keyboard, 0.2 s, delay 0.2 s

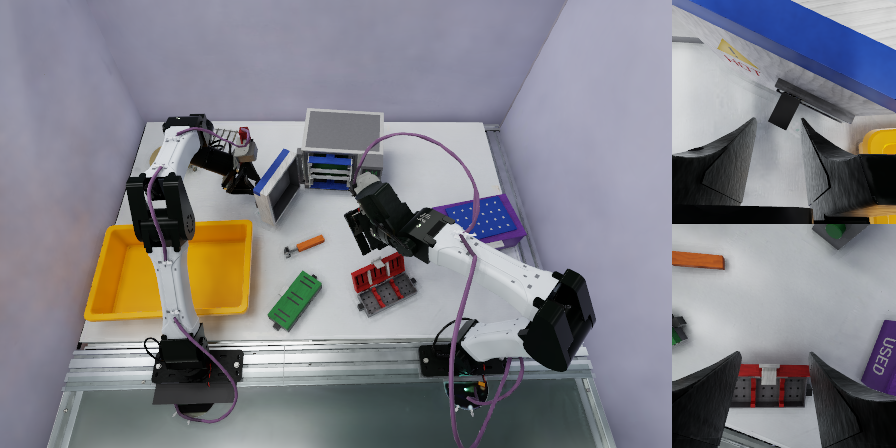R 95 796 432, -25 75 61, 87 -11 48, 62. L -200 852 604, 84 53 -2, -1 -1 -100, 41. Camera 956, 1 87 49, 100 -1 0

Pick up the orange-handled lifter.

R> a30 f17 w4 k4 q16 l4 x14 L> r1 s1
